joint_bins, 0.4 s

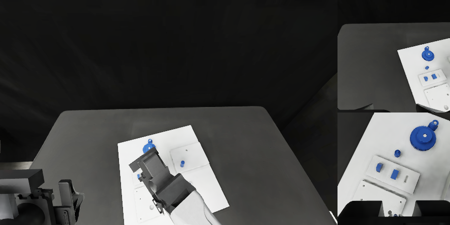R joints 35 118 94 -38 -1 -2, 385 17 62, 38 28 -88, 59 -80 0, 9. L joints -1 72 72 -40 0 1, 341 243 228, 76 -2 -65, -3 -100 0, 74. Camera 269 -7 642, 63 -4 -77, -6 -100 1

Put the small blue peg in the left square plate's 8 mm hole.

130 132 122 135 128 130 0 128 128 128 128 128 128 254
